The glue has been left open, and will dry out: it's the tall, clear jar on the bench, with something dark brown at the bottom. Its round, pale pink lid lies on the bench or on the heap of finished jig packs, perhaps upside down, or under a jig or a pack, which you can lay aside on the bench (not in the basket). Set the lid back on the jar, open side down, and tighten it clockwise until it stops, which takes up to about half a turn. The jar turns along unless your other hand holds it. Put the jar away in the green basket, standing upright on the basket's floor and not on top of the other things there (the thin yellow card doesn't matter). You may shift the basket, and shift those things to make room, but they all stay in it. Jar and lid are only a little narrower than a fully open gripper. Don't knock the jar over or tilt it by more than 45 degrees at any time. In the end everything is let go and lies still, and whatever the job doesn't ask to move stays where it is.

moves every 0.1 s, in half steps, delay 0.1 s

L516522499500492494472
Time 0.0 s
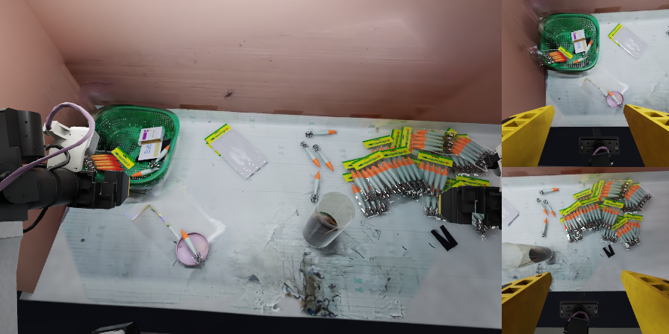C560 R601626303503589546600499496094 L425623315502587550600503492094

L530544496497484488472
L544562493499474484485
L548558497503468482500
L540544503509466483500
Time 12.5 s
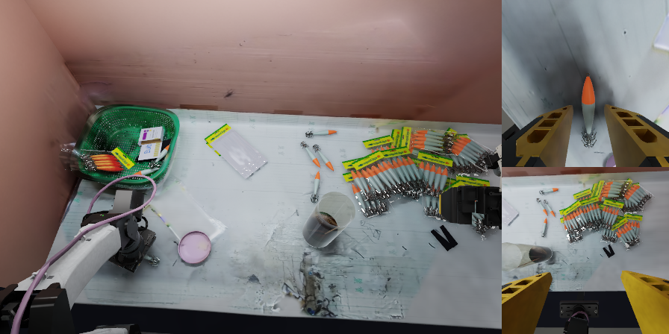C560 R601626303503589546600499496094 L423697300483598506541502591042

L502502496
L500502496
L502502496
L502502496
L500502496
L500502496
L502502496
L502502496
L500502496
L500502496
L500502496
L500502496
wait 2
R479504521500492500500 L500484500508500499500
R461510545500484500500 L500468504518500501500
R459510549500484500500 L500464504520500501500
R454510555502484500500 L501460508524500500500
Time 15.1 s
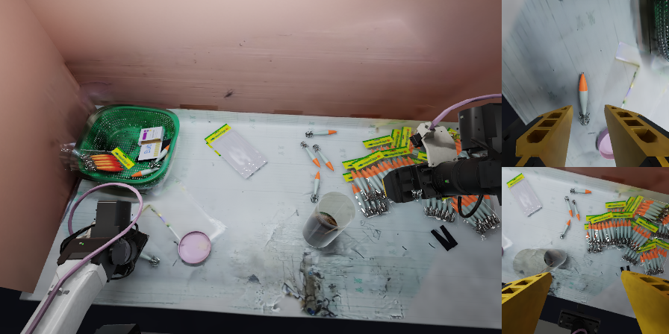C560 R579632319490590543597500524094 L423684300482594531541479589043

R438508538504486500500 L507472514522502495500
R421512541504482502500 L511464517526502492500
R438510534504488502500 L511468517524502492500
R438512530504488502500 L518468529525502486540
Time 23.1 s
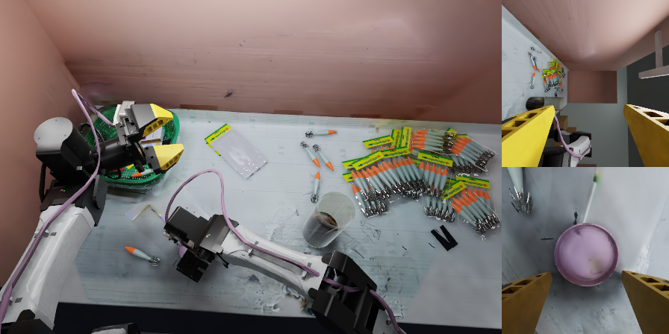C560 R466694299472595516547499588094 L463612338590500543500400501094

R486516507
R485514509502500502500
R485514509
R487514509
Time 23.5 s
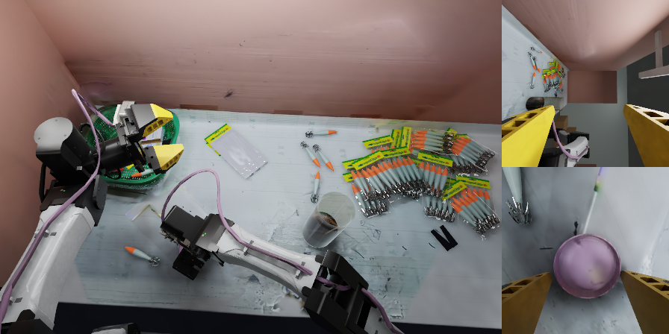C560 R463696300471594516547499588094 L463612338590500543500400501094

R483514511502500504500
R489512509
R494512506
R494510506
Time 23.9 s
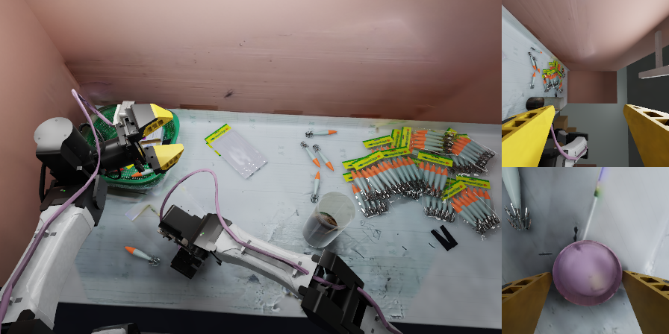C560 R462696301471594517547499588094 L463612338590500543500400501094

R494508506
R492508507
R492508507
R494506506
R496502504
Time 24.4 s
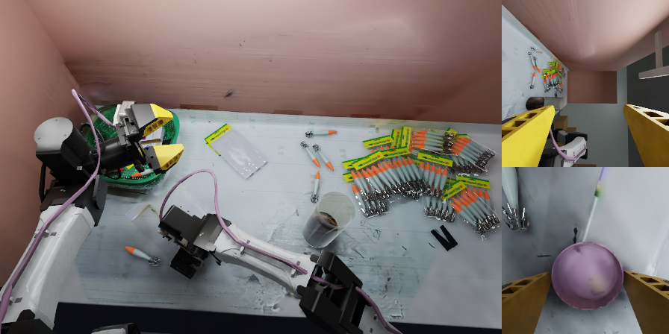C560 R461698301471594517547499588094 L463612338590500543500400501094

hold
hold
hold
hold
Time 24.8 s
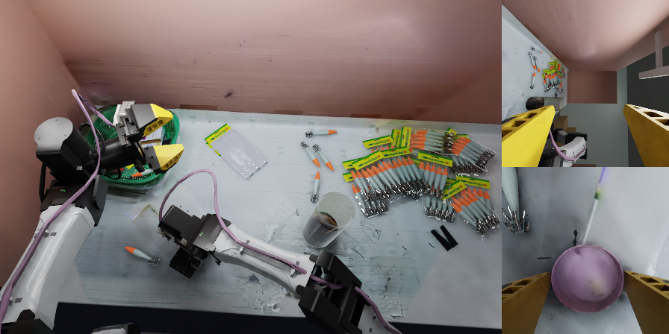C560 R461698302470594517547499588094 L463613338590500543500400501094

hold
R502502500500500500476
R502502498500500500476
R502502500500500498486
R502502498498500498486
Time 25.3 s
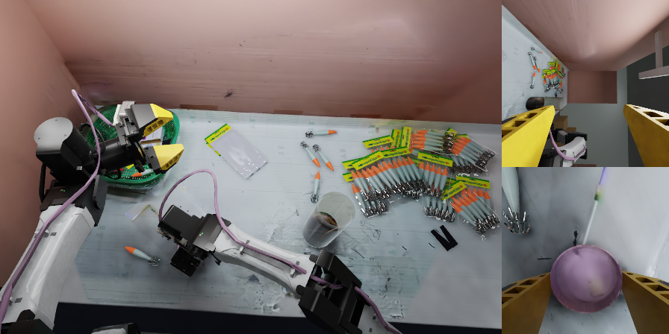C560 R461697302469594517547499588086 L463612338590500543500400501094

R504502498498500498486
R504502498
R504502496
R515474491500500500490
R527448488500502504490
R527448488
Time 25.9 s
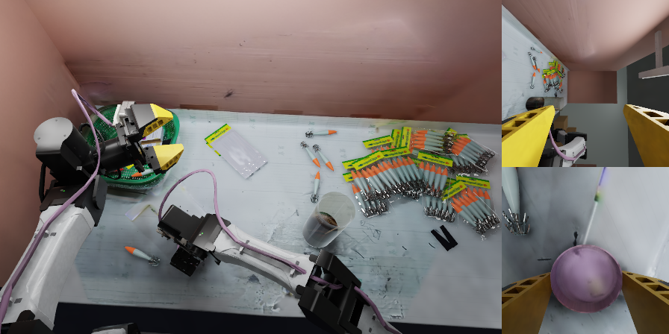C560 R461697302470594517547499588085 L463612337590500543500400501094

R524422502503504514490
R511396519506508530490
R510396523506508532490
R497386546509512543490
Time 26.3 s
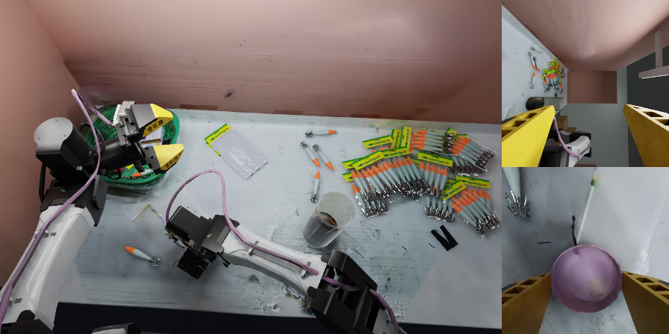C560 R466695300471594517548499588085 L463612337590500543500400501094

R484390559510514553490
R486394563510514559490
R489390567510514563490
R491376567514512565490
